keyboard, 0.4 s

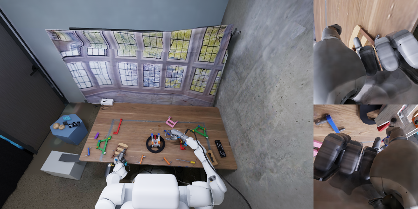R 106 1180 596, -71 70 -12, 15 -2 -99, 20, tips -51 -153 231, -48 -179 230, -23 -147 130, -4 -151 127, 16 -156 123. L -275 1197 468, 49 34 80, -46 88 -10, 35, tips -69 144 224, -69 187 224, -30 149 127, -9 149 125, 11 154 120. Camera 1293, 1 76 65, 100 -1 0

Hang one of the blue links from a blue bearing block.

R> z2 L> a45 f2 s2 k3 j6 z3
